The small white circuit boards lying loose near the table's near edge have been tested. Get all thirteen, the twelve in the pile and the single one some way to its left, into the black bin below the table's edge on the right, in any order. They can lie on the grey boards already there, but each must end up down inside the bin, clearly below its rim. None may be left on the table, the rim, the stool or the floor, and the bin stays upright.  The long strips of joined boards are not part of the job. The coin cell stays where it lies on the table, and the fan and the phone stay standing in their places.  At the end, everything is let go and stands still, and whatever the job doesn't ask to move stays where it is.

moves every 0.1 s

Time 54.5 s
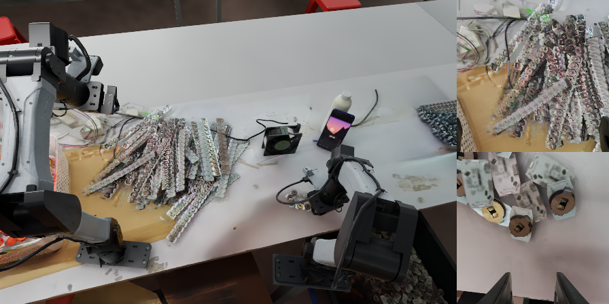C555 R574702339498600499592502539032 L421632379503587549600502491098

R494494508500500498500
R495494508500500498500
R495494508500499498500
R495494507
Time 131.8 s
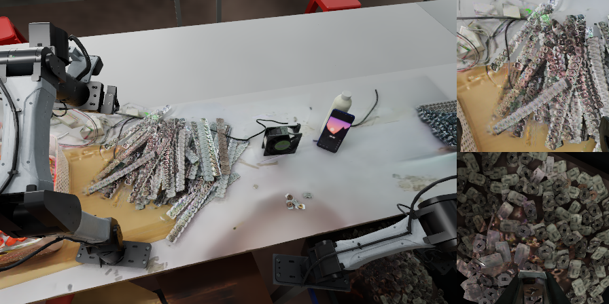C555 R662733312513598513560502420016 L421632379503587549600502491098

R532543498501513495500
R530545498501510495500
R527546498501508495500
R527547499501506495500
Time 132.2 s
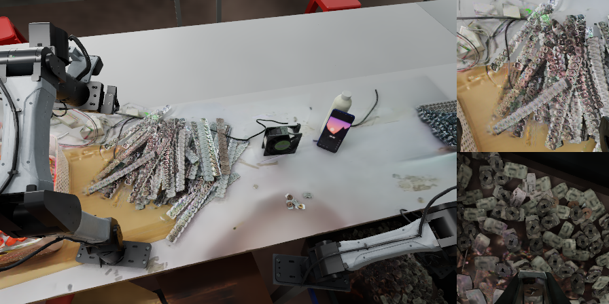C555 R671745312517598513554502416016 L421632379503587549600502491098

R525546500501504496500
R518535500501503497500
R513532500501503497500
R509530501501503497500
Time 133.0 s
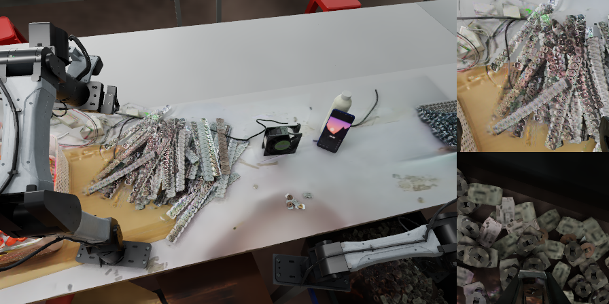C555 R679760312521597513553500415016 L421632379503587549600502491098

R504522500501502498500
R502522500
R500522500
R500520500
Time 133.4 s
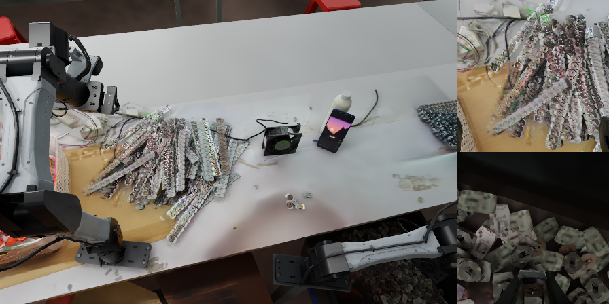C555 R680763312522597514553500415016 L421632379503587549600502491098

R499519500501502500517
R499519500501502499517
R498517500501502499511
R497516499
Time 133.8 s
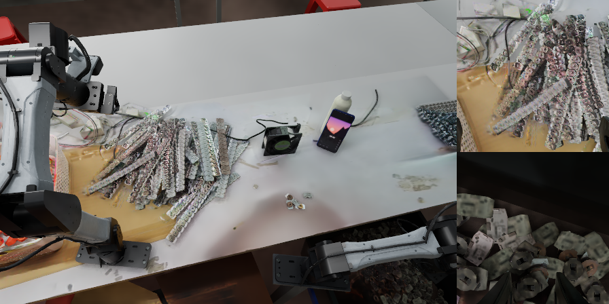C555 R681764313523596514553500415032 L421632379503587549600502491098

R497515499
R496515499
R496515499
R496515499
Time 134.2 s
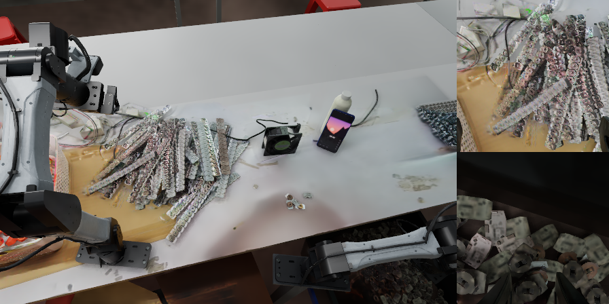C555 R681765313523596514553500415032 L421632379503587549600502491098

R495513499
R498507499
hold
hold
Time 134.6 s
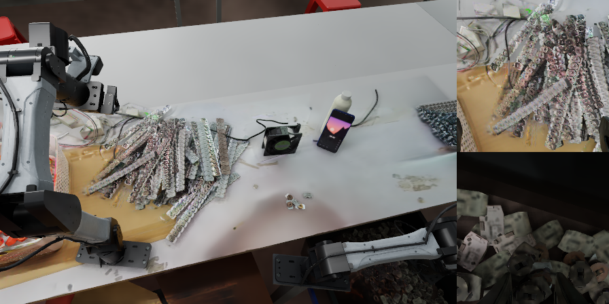C555 R680768312523596514552500414032 L421632379503587549600502491098

hold
hold
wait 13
R496490500500500501500
R493480499499500502500
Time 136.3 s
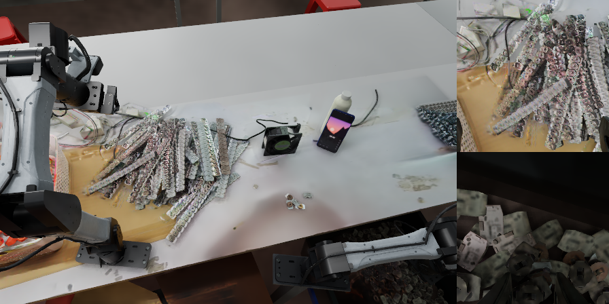C555 R679768312522597514551501414032 L421632379503587549600502491098

R487463498
R490443498499501501500
R492428499498503498500
R490423499498505498500
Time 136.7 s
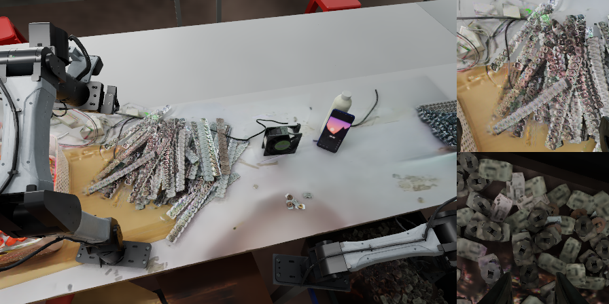C555 R672758311518598514551503414032 L421632379503587549600502491098

R478428497497507500500
R468435497496508502500
R460440500496509503500
R457443501496510504500
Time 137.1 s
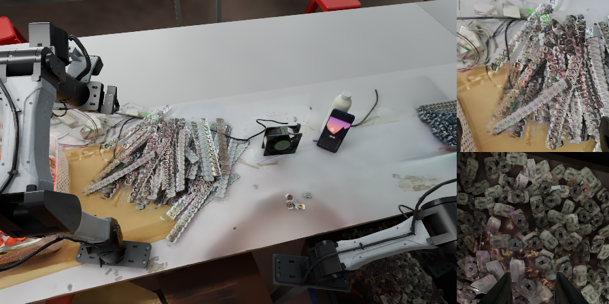C555 R662735311517598511544502410032 L421632379503587549600502491098

R458448502496510503500
R460453502496511503500
R460462502496510503500
R461467503496510503500
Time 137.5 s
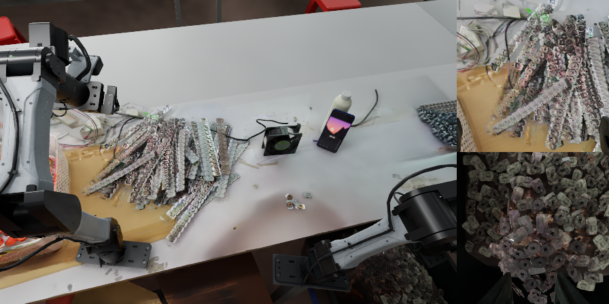C555 R649721314514599509537503407032 L421632379503587549600502491098

R460471503496510503500
R461472504496510502500
R460474505497510502500
R460476506497510502500
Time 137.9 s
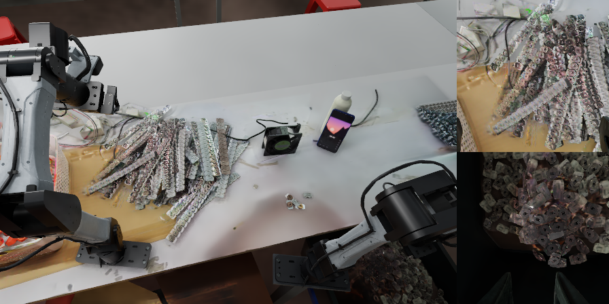C555 R638714317512599507531503405032 L421632379503587549600502491098

R459477507497510502500
R459480508496511502500
R458481509496511502500
R459483508496511502500
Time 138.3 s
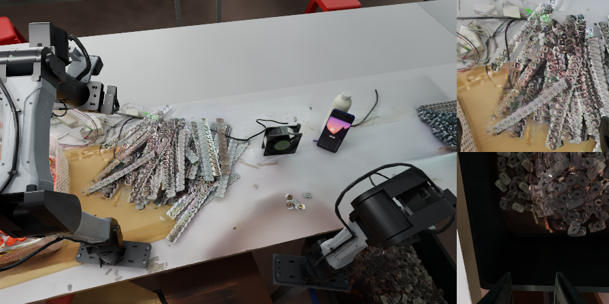C555 R624708323509599505523503403032 L421632379503587549600502491098

R459485509496512502500
R459487510496512502500
R460488511496512502500
R460490511497513502500
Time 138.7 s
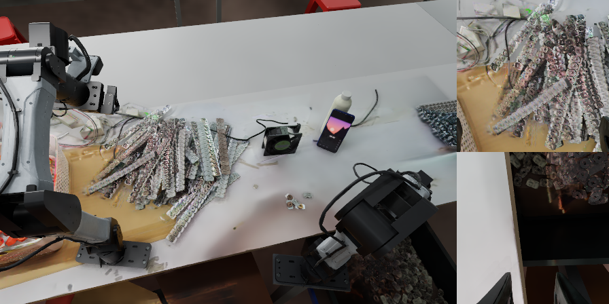C555 R611704330505600504517503402032 L421632379503587549600502491098

R461491512497513501500
R462492513497513501500
R463493515496513500500
R465493516497513500500
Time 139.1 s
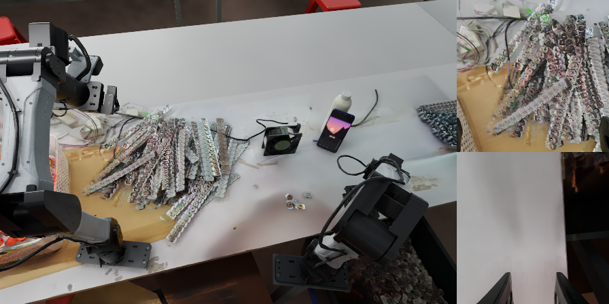C555 R597703338502600502511502401032 L421632379503587549600502491098

R467493517497513500500
R469492519498513499500
R470492522499513499500
R470493523499512499500
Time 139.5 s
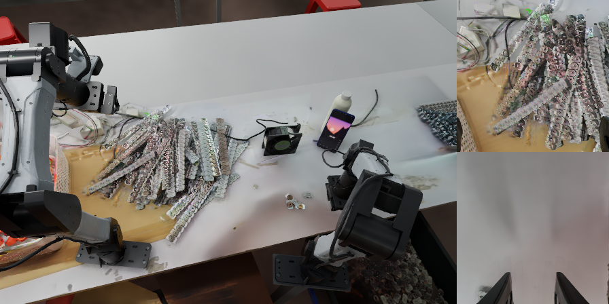C555 R585702345500600501504501400032 L421632379503587549600502491098

R481495516499511499500
R483495514500510499500
R484495513500509499500
R482495514500506499500
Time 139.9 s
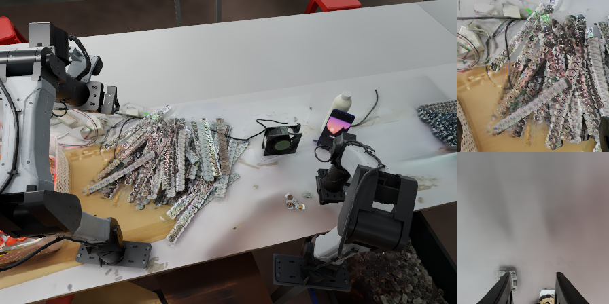C555 R579702350498600500498500400032 L421632379503587549600502491098

R486495512500505500500
R490495509500505499500
R492495508500504499500
R492495508500503499500
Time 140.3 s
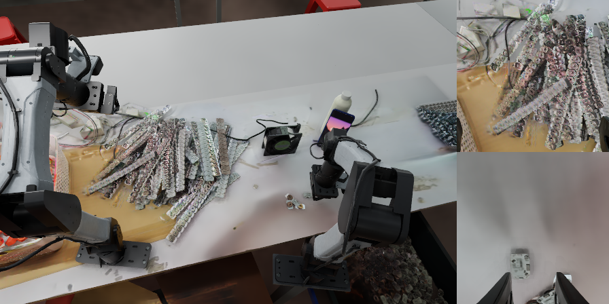C555 R574702353497600500494500400032 L421632379503587549600502491098

R493496507
R494496506
R495496505
R496495506
